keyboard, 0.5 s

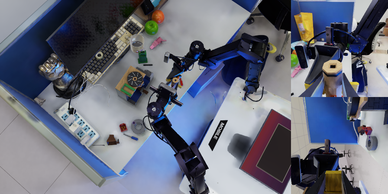R 111 1149 414, -73 0 -69, 0 100 0, 23. L 133 1125 384, 52 1 85, 85 -3 -52, 26. Camera 1332, 0 96 27, 100 0 0

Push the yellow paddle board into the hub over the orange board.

R> d2 f13 k1 e1 l1 x13 L> a1 r9 i2 j1 x14
